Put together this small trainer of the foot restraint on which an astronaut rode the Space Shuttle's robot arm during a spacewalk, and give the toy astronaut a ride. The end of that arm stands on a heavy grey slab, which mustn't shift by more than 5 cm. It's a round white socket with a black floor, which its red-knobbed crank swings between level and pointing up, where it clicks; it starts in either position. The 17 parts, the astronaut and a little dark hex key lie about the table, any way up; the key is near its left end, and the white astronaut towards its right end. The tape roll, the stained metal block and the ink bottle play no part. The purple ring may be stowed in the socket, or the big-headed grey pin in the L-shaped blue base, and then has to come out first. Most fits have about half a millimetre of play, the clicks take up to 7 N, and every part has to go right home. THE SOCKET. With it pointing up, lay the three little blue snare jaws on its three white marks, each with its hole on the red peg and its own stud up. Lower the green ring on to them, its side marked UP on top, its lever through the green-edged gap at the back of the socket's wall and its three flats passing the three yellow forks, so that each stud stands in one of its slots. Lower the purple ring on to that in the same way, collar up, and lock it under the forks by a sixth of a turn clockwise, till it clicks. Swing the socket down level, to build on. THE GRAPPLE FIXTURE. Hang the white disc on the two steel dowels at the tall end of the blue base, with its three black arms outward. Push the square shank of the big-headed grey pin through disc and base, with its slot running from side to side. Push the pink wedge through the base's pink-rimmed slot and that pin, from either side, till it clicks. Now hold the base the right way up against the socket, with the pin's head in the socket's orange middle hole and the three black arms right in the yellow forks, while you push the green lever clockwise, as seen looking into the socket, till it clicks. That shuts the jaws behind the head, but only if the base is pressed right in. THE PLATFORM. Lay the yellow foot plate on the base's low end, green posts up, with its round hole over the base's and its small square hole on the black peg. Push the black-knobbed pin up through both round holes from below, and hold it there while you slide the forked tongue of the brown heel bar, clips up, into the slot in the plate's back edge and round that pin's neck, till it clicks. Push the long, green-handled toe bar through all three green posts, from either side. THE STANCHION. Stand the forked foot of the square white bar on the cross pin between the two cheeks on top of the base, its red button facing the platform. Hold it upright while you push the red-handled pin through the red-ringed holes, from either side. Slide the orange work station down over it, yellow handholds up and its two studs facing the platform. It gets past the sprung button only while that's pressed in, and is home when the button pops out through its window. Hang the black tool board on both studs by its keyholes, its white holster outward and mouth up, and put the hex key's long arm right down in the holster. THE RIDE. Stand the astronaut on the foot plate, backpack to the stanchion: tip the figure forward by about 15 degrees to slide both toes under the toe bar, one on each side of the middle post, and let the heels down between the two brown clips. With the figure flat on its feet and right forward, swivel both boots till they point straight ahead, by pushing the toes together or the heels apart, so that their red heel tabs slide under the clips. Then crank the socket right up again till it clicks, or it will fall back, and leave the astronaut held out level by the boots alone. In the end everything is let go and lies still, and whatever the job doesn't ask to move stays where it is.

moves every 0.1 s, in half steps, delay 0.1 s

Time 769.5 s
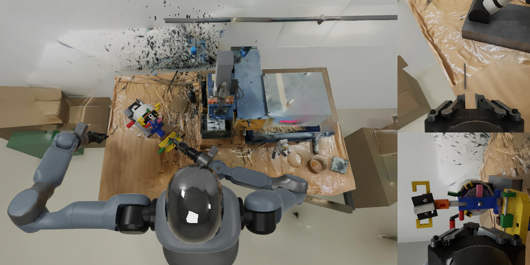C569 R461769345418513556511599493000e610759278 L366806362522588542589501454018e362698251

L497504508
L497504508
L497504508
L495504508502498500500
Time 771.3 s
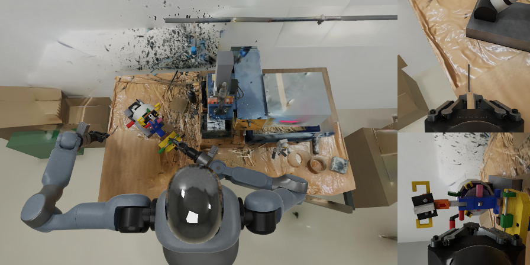C569 R461769345418513556511599493000e610759278 L366812366523587544590499456013e363713250

L502508504
L500508504
L500508504
L504510504e501500510
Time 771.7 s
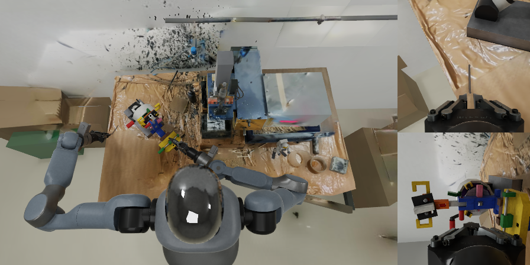C569 R461769345418513556511599493000e610759278 L366814367523587544590499456012e363715250

L502508506e499498510
L498506506
L498506506
L500510504
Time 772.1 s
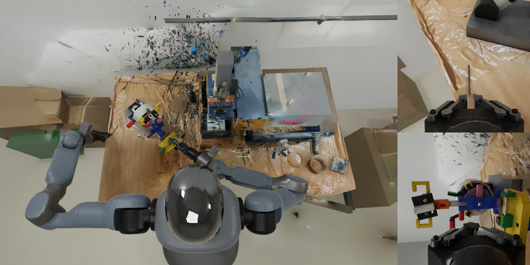C569 R461769345418513556511599493000e610759278 L367816368523587544590499455012e364717252

L502510504
L502508504
L500506502
L500506504
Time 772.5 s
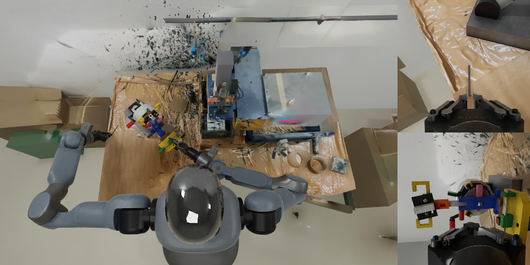C569 R461769345418513556511599493000e610759278 L367817369523587544590499456012e364718252

L502506504e499496508
L504506506e499496510
L498504506
L498502504
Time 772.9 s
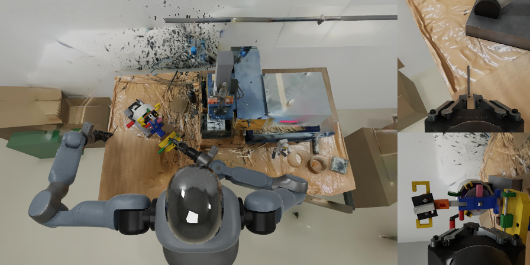C569 R461769345418513556511599493000e610759278 L368819369523587544590499455012e364719253

hold
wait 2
L498502500500500498500
L498504500
L500504500
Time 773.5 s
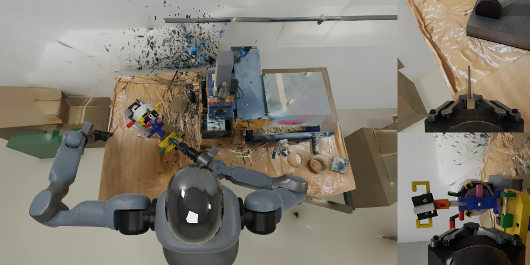C569 R461769345418513556511599493000e610759278 L368819370523587544590499456012e364719254

L502504500
L502506500
L502506500
L502508498
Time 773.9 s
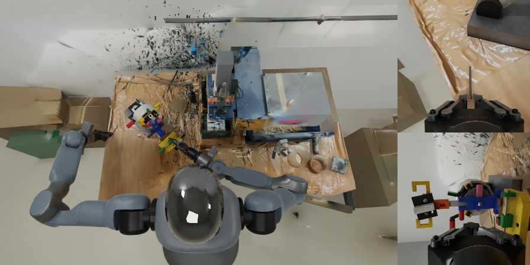C569 R461769345418513556511599493000e610759278 L368819370523586545590499456012e364720254

L502510496
L502510496e498492504
L500500500
L500500500500500500500
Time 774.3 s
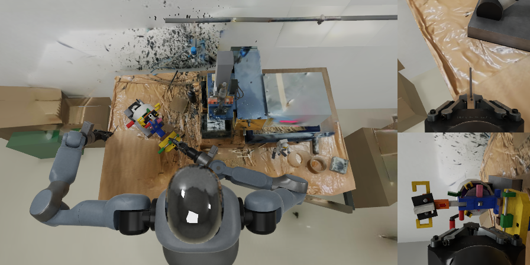C569 R461769345418513556511599493000e610759278 L368819371524586545590499456012e364719254

hold
hold
hold
L502502498500500500488
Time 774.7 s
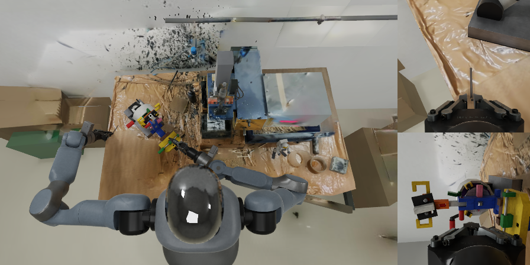C569 R461769345418513556511599493000e610759278 L368819371523586545590499456012e364719255

L502502498500500500488
L500500500500500500494
hold
hold
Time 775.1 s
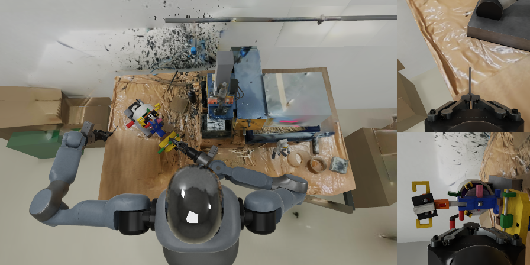C569 R461769345418513556511599493000e609759279 L368819371524586545590499456005e364718254

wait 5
R489470515509498487500 L500470500
R478438530516498475500 L500440500
R476424528517498483500 L500452504
R483448513511500491500 L506486500
R489470511507502491500e480504522 L508504497
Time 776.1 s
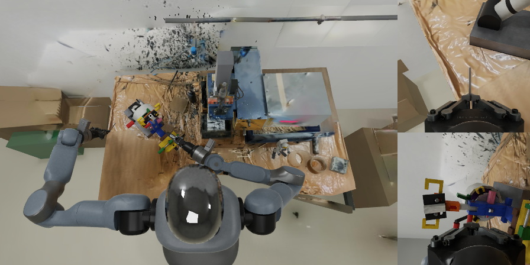C569 R459761350420519557524597501000e606758288 L367811371523586545590499456005e363714253

R487470509507500491500 L506502498
R489466511508500493500 L504502498
R489466513510502493500
R490474507506502496500
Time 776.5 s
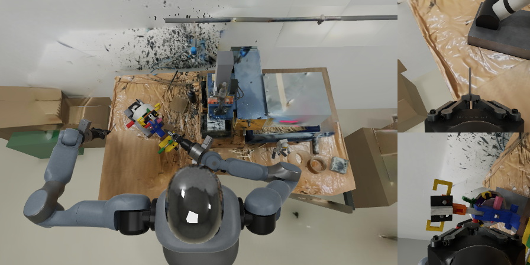C569 R457755353423522560532595507000e602758293 L368812371524586545590499456005e363714253

R490478505506500496500
R491476509506502494500
R489470511507504491500
R487466509508504493500 Le498490506
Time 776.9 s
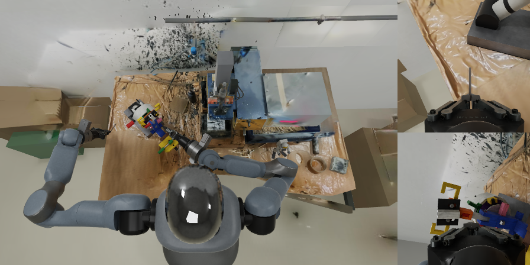C569 R456752355425523562536593509000e599757298 L368812371524586545590499456005e363713253

R487468509508502493500 Le498488506
R489472509508502493500 L498496504
R490476507506502494500e473504518 L500498504
R490478507504502496500e473506514
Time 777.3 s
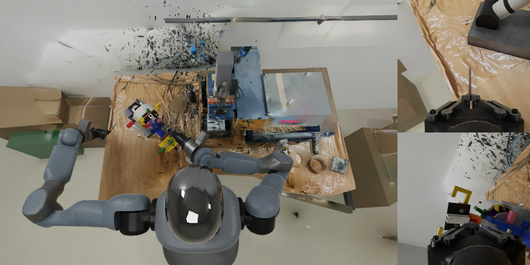C569 R454747358428525565542590513000e593756304 L368812371524586545590499456005e363712254

R490478507504504498500
R492480507506504498500
R492484505504502498500
R494488506502502498500
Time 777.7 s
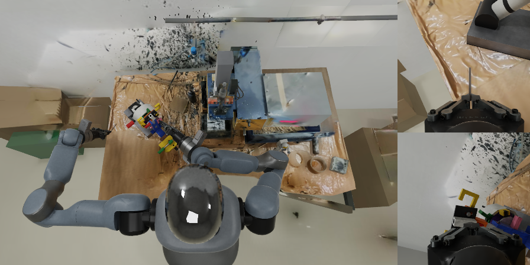C569 R453743359430524567544589514000e590756306 L368812371524586545590498456005e363712254

R494486506504504498500
R494488506
R494490502502502498500
R496492504
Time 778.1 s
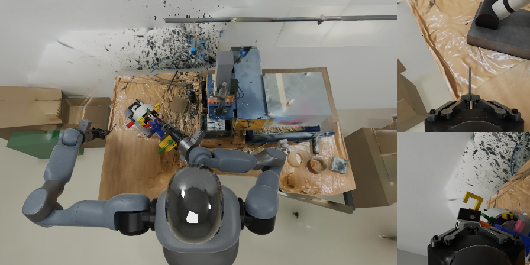C569 R452741360432524569546588514000e587756309 L368812371524586545590499456005e363712254

R494488502502500498500
R496490504502502498500
R496488504 Le498490504
R494490502502502498500 Le498490504
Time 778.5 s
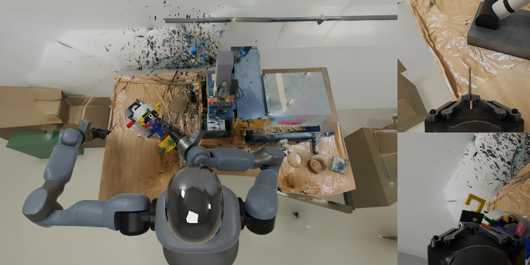C569 R451739361433525570547587515000e585755311 L368812371524586545590498456005e363712254

R496492504
R494490502504502498500
R496492504 L500502496
R494490502
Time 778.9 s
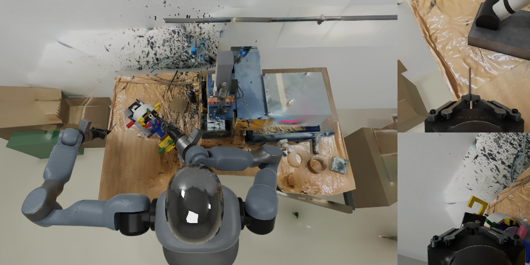C569 R451738362435524572549586516000e583754313 L368812371523586545590499456005e363711254

R496492504502502498500
R496494502
R496498498
hold
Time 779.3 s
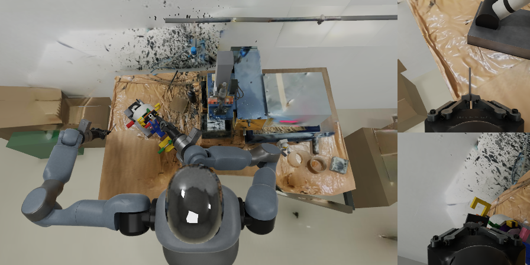C569 R450737362436524573550585516000e581754314 L368812371524586545590499456005e363711254

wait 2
R494498506 L500500502
R491496511
R491494513502502500500
R491496513
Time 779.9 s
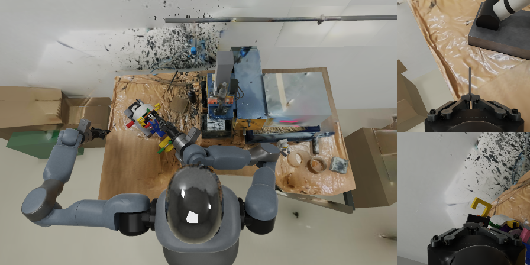C569 R449736363436524573550585516000e580753315 L368812371523586545590499456005e363711255

R491498511
R493498511502502498500
R493496509
R492498507
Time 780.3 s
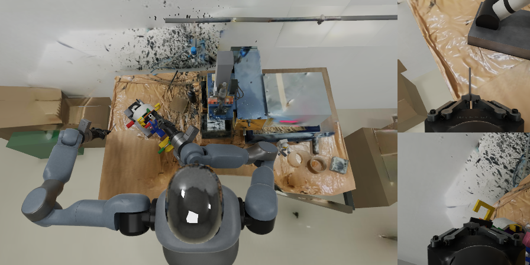C569 R448736366437524574551585516000e578753316 L368812371524586545590499456005e363711255

R495498508
R495496508
R495496508502502500500
R494496506
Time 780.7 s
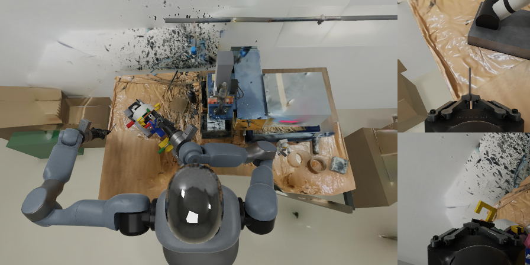C569 R447735367438524574551584516000e576753317 L368812371524586545590499456005e363711255

R492498507 L500500502
R495498508
R495498508502502498500e493488513
R492496507e491486515
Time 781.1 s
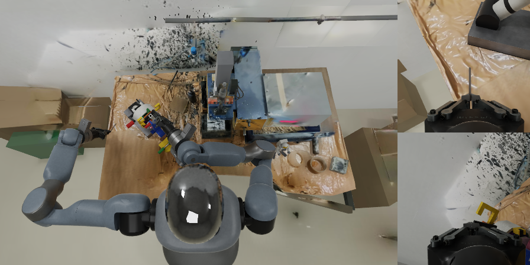C569 R446735369439524575552584516000e575752318 L368812371524586545590499456005e363711255

R492496505
R498500504
Le498490504
Le498490504
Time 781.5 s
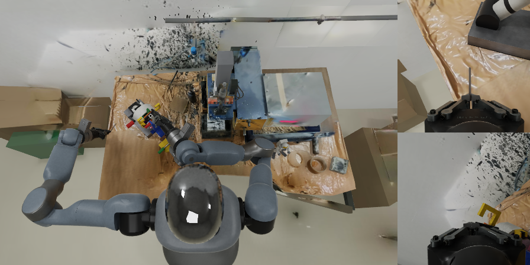C569 R445735369439524576553584516000e574751319 L368812371524586545590498456005e363711255

hold
hold
L500502498
hold
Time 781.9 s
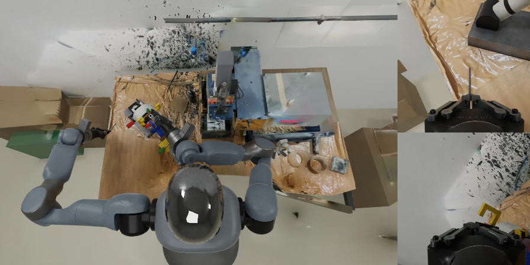C569 R445735369439524576552584516000e574751319 L368812371524586545590499456005e363710255

hold
hold
hold
hold
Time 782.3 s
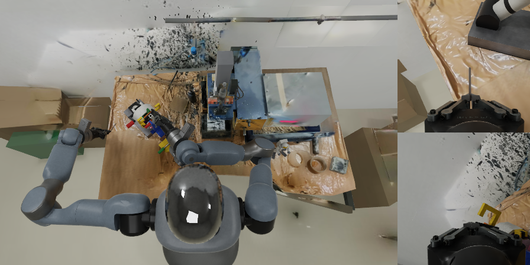C569 R445735369439524576552584516000e574751319 L368812371524586545590499456005e362710255

R500504500
R500508500
R500510500
R500512498
